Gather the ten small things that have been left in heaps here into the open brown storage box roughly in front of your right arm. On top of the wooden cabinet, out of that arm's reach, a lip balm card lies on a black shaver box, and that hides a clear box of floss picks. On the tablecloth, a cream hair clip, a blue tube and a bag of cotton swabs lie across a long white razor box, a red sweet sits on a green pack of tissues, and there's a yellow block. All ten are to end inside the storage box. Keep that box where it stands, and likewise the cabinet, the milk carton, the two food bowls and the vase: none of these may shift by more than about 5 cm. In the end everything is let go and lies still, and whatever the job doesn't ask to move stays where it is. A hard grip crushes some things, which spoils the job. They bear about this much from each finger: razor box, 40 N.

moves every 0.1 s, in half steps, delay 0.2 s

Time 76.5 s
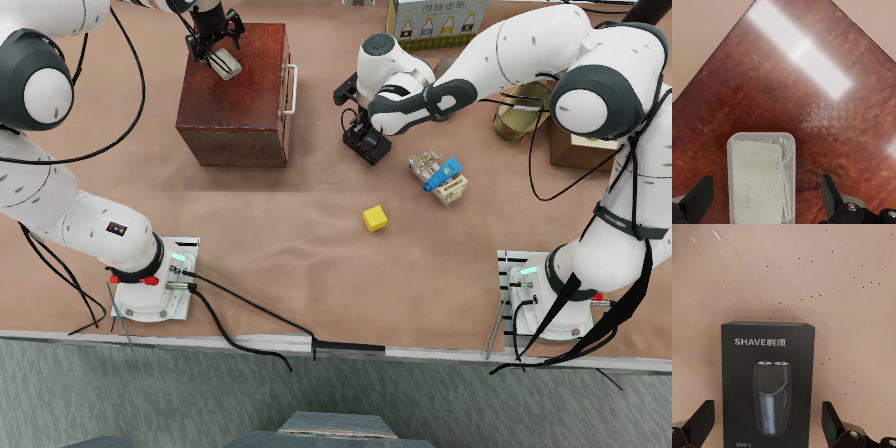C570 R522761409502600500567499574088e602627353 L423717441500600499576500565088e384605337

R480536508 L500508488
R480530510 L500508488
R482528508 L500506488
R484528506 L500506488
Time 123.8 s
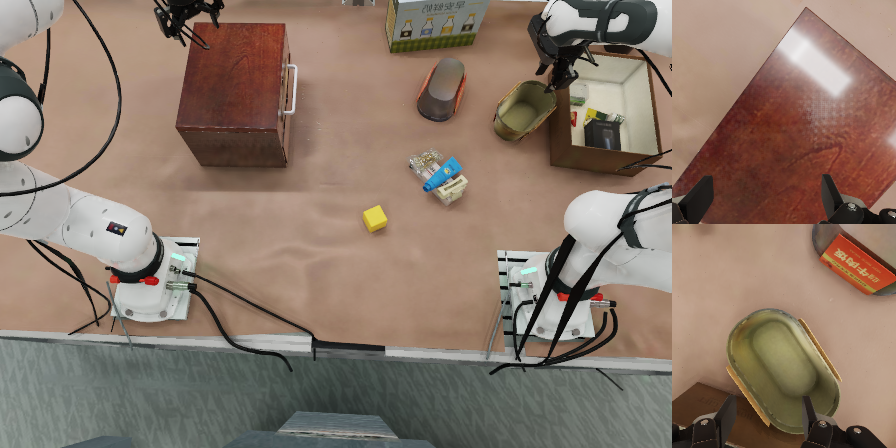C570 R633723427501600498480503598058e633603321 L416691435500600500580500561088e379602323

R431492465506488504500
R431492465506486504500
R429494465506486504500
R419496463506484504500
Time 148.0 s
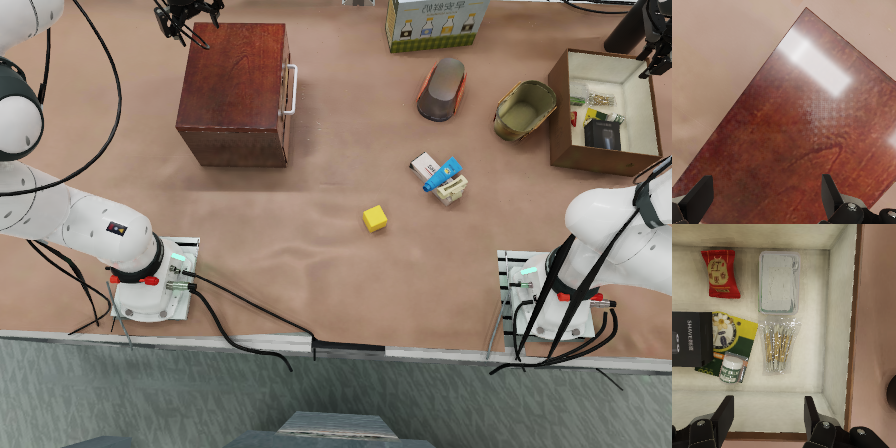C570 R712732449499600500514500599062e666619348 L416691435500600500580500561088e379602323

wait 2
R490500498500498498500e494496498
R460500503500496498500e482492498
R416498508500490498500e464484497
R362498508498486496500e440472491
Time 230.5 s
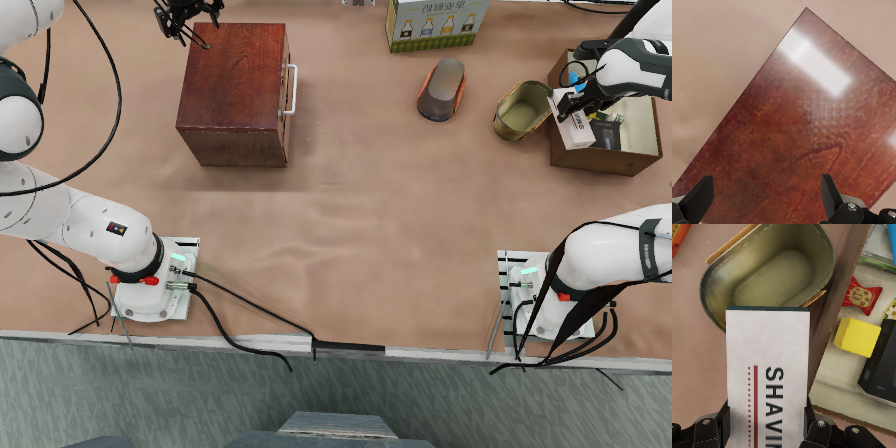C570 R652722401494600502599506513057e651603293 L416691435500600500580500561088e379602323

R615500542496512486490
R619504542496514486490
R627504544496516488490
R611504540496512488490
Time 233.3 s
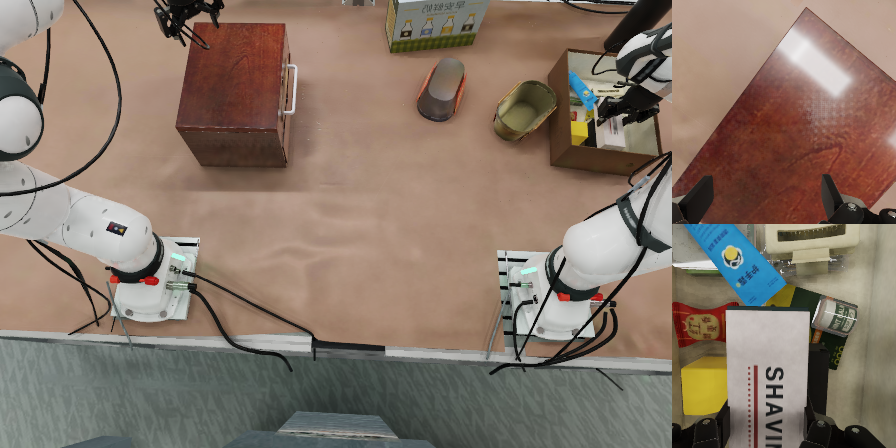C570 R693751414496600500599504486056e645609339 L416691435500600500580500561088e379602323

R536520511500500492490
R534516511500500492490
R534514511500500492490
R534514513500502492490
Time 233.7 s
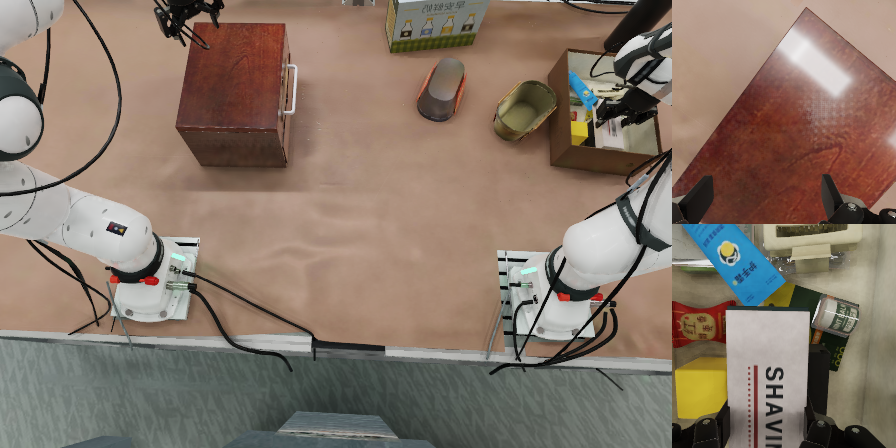C570 R693753414496600500599504486056e645609341 L416691435500600500580500561088e379602323

R530514511498500492490
R522512508
R514508506
R506502502
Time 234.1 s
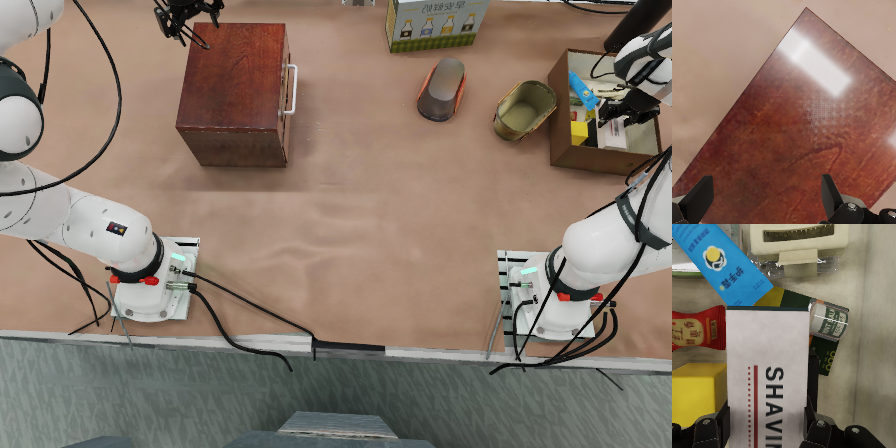C570 R697754415499600500599501485056e645610343 L416691435500600500580500561088e379602323

hold
R498494498
R498492496
R498492496
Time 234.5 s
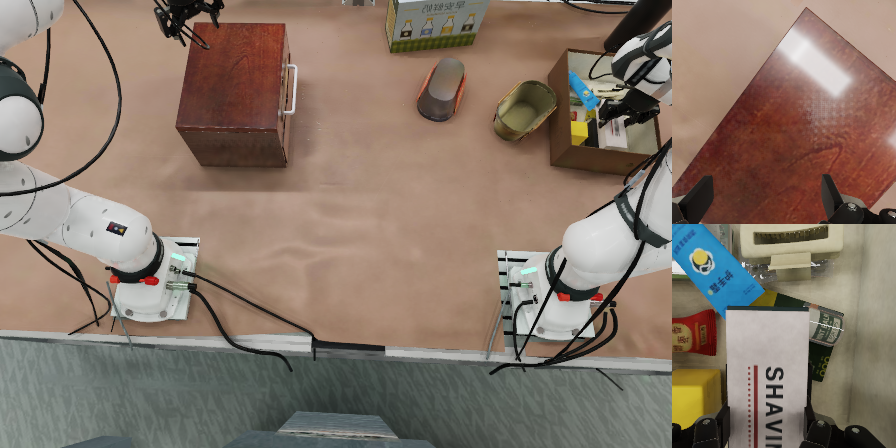C570 R698755416500600500599500486056e645612345 L416691435500600500580500561088e379602323

R498494496
R498494496
R496494496
R496494496
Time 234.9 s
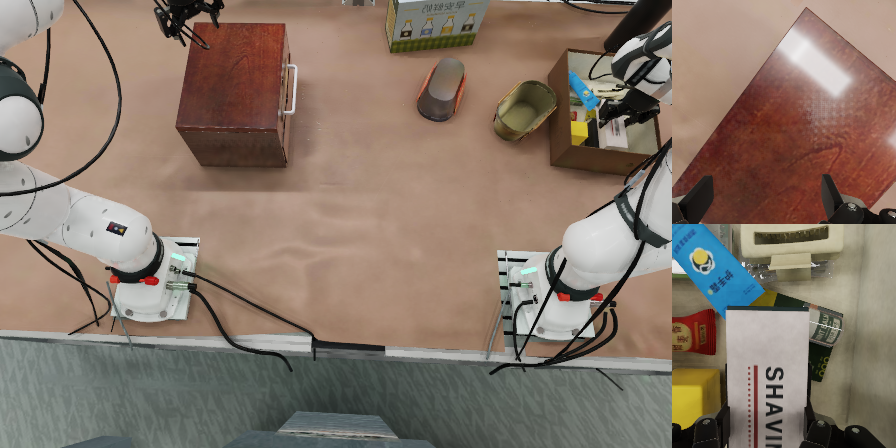C570 R698755416501600499599499487056e645612345 L416691435500600500580500561088e379602323

R496494496
R496494496
R496496494
R496500494
R496502492
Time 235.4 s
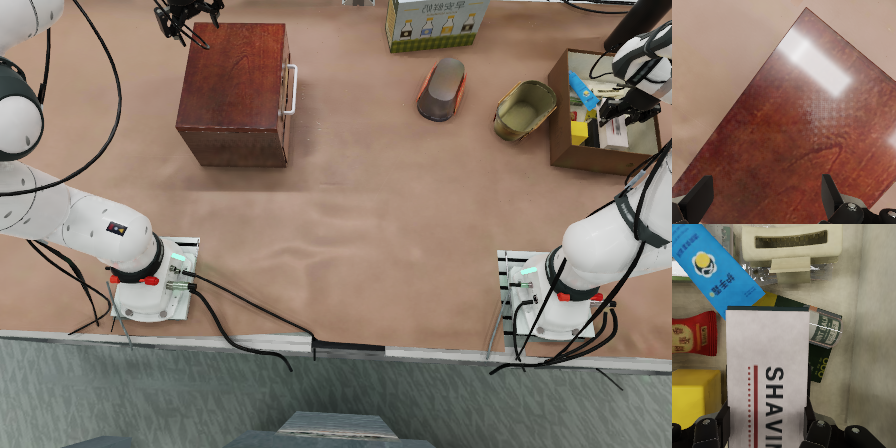C570 R698754416501600500599499486056e645611344 L416691435500600500580500561088e379602323

R496502494
hold
hold
hold
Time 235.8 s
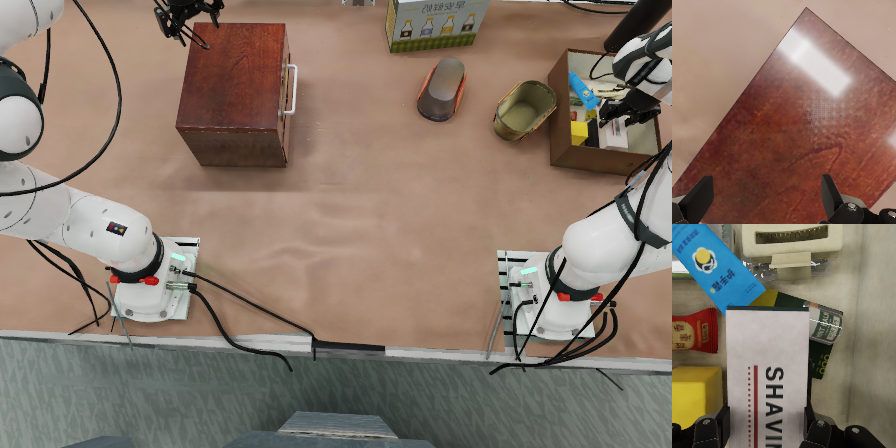C570 R697755415500600500599500486056e645611344 L416691435500600500580500561088e379602323

R500500502500500500514
R500500502500500500513
R500500502500500500513
R500500502500500500510
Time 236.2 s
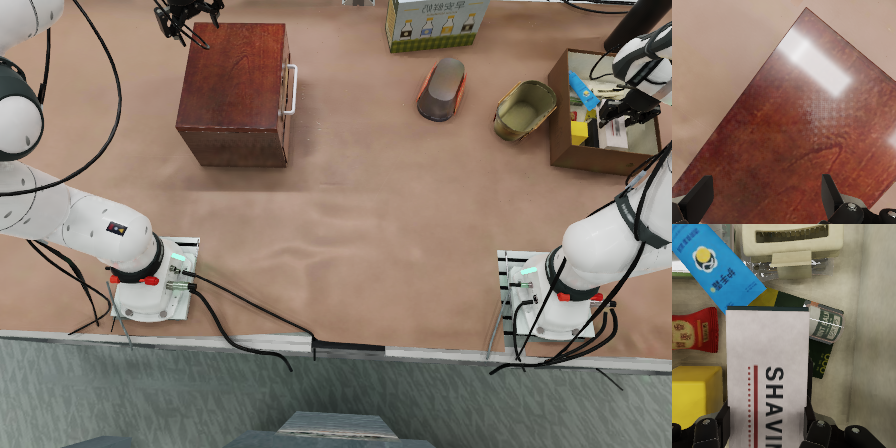C570 R697755415500600500599500486060e645611344 L416691435500600500580500561088e379602323

hold
hold
hold
hold
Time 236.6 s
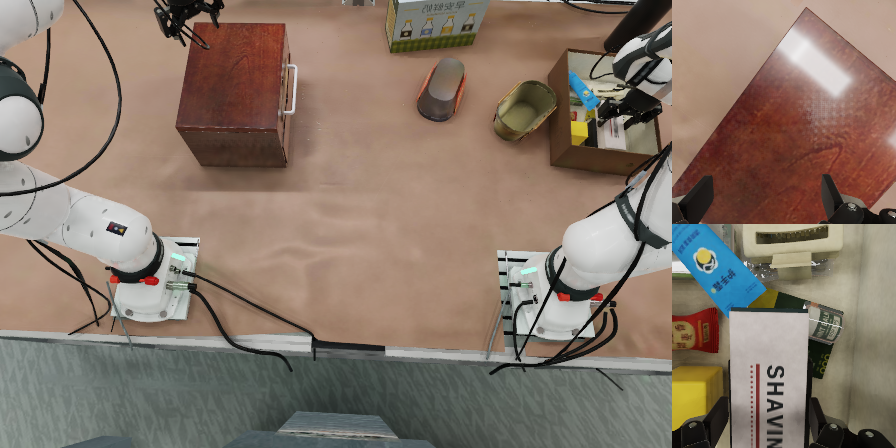C570 R697754415500600500599500486070e645610343 L416691435500600500580500561088e379602323

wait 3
R500476500
R500452500
R500410502
R496376504
R494356506
R490348504504500504500
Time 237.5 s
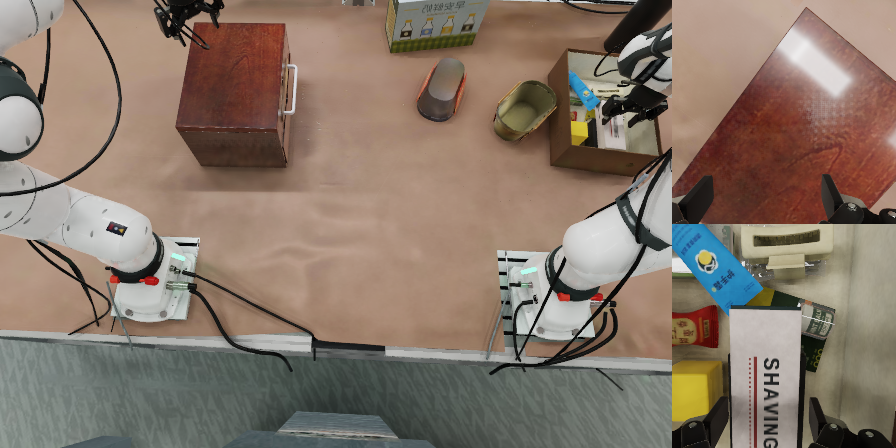C570 R698746415502600498599498486070e646608337 L416691435500600500580500561088e379602323

R490348502504500504519
R492352502504500502519
R492356504504500502518
R494360506502500500505
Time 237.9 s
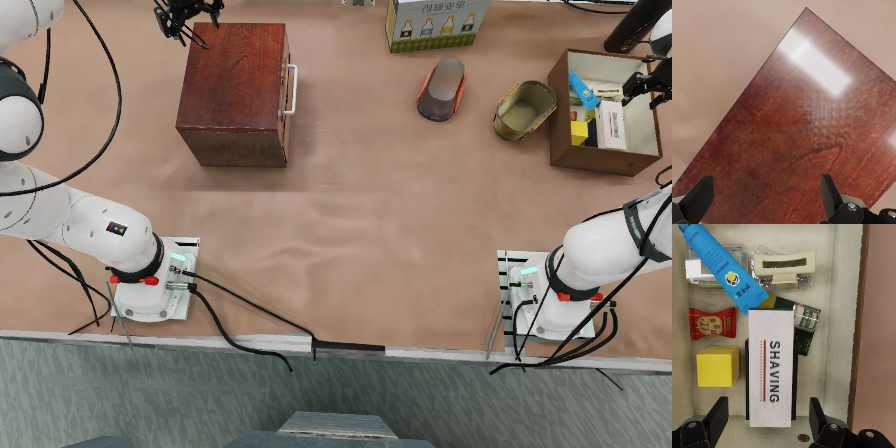C570 R698724415500600499599499486083e648603321 L416691435500600500580500561088e379602323

R494402508
R492444510
R492480510
R494500510
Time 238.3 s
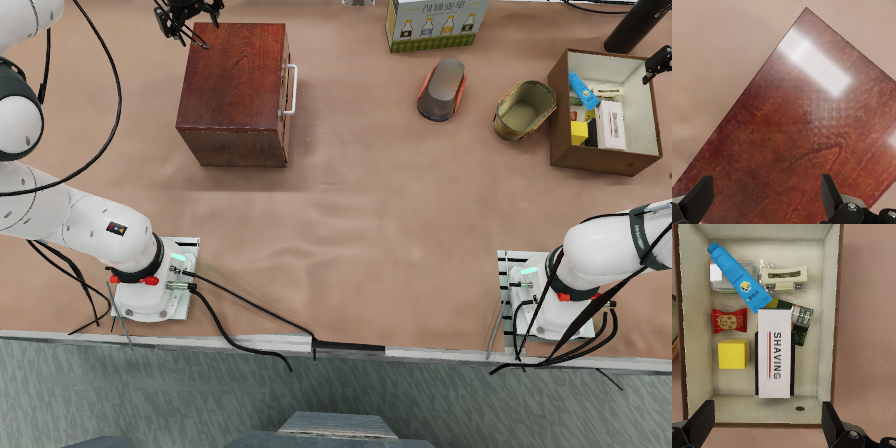C570 R698706414499600501599501485088e650602311 L416691435500600500580500561088e379602323

R494502510
R494502510
R496502508
R500504506
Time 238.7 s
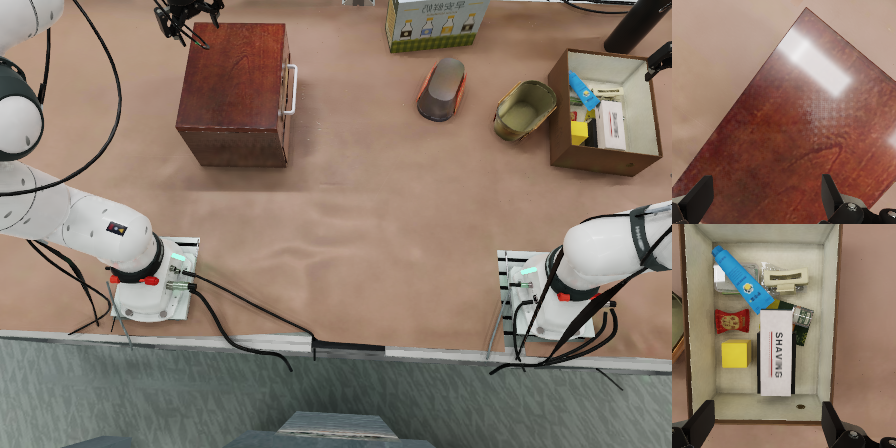C570 R697706414500600501599501485088e650602310 L416691435500600500580500561088e379602323

R504504506
R506502504
R506500504
R506498504
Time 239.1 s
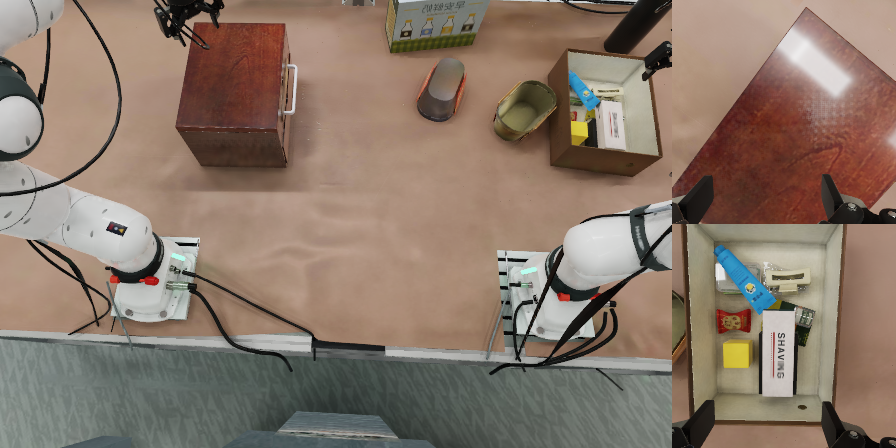C570 R697706415500600500599500486088e650602311 L416691435500600500580500561088e379602323

R504498502
hold
hold
hold
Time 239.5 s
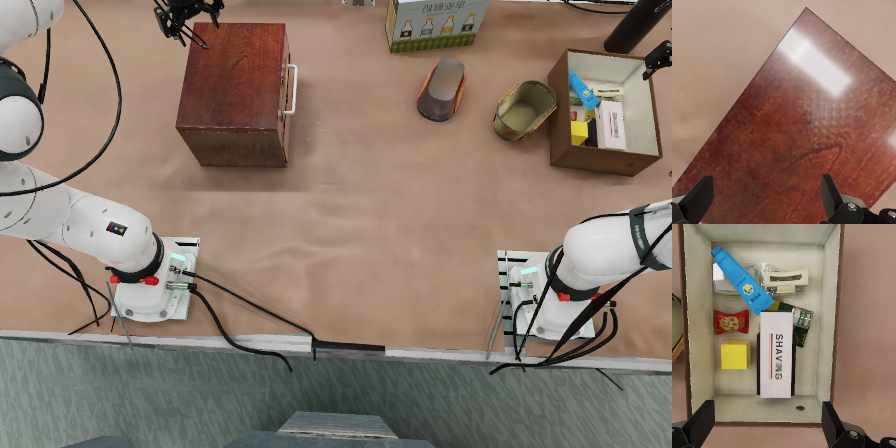C570 R697706416501600500599499486088e650602312 L416691435500600500580500561088e379602323

hold
hold
hold
hold
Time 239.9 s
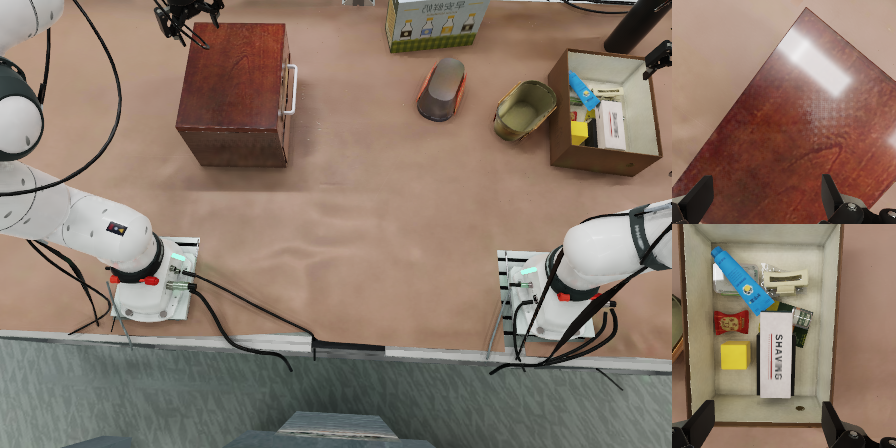C570 R697706416501600500599499486088e650602312 L416691435500600500580500561088e379602323

hold
hold
hold
hold
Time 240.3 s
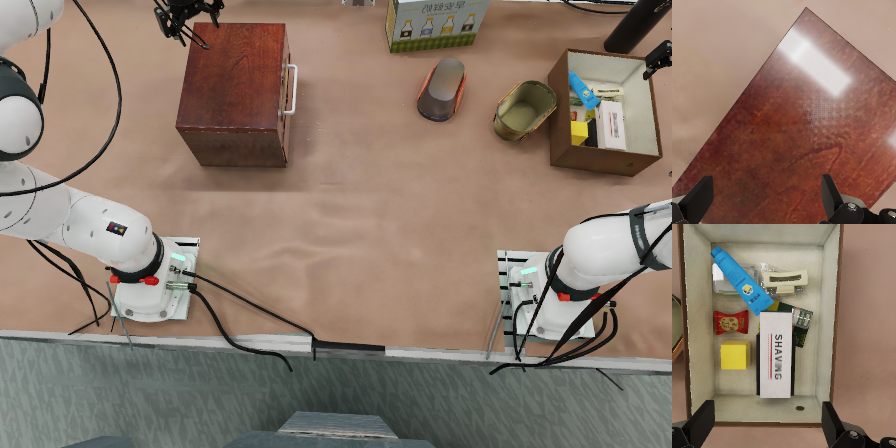C570 R698706415501600500599499485088e650602312 L416691435500600500580500561088e379602323

hold
hold
hold
hold
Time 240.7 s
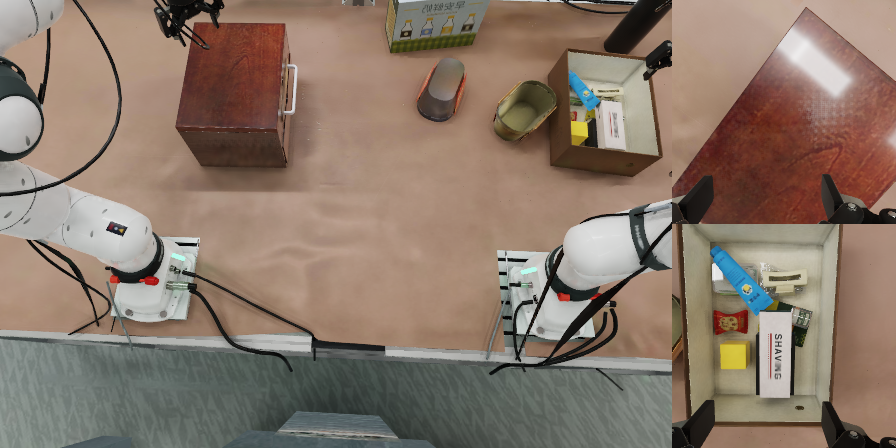C570 R698706415501600500599499485088e650602312 L416691435500600500580500561088e379602323

done
